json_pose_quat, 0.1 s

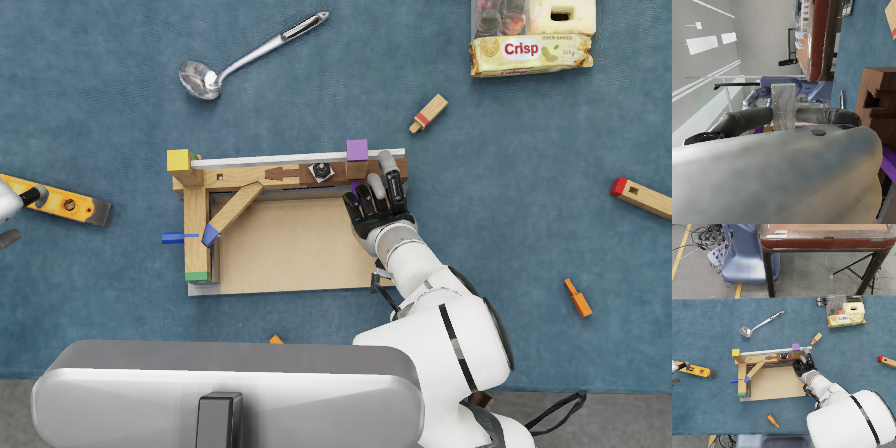R 468 -106 181, 100 4 -1, -1 1 -100, 22, tips 4 99 116, -9 120 146, -17 78 93, -35 75 87, -51 83 81. L 374 367 213, -1 -28 -96, 74 -64 18, 40, tips -1 87 125, 19 123 151, 18 81 75, 34 84 74, 51 87 68. Camera 226 -42 1136, 15 0 -99, 0 -100 0
{"right": {"position": [0.468, -0.106, 0.181], "rotation": [0.510, -0.508, 0.496, -0.485], "gripper": 0.022, "thumb": [0.004, 0.099, 0.116], "index": [-0.009, 0.120, 0.146], "middle": [-0.017, 0.078, 0.093], "ring": [-0.035, 0.075, 0.087], "little": [-0.051, 0.083, 0.081]}, "left": {"position": [0.374, 0.367, 0.213], "rotation": [0.129, 0.904, 0.403, -0.062], "gripper": 0.040, "thumb": [-0.001, 0.087, 0.125], "index": [0.019, 0.123, 0.151], "middle": [0.018, 0.081, 0.075], "ring": [0.034, 0.084, 0.074], "little": [0.051, 0.087, 0.068]}}

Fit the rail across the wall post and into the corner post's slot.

{"right": {"position": [0.469, -0.106, 0.176], "rotation": [0.511, -0.507, 0.496, -0.486], "gripper": 0.000}, "left": {"gripper": 0.043, "index": [0.019, 0.122, 0.151], "middle": [0.018, 0.080, 0.075], "ring": [0.034, 0.084, 0.073]}}
